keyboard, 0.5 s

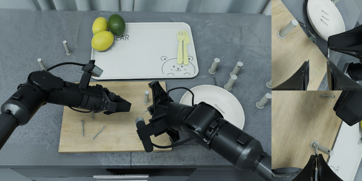R 42 591 293, -35 77 53, -38 -64 67, 2. L -33 579 298, 84 53 7, 47 -67 -58, 19. Camera 705, 0 86 51, 100 1 0

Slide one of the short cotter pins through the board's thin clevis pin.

R> a6 r4 s4 i2 q2 x2 L> d4 f2 s2 e1 x1
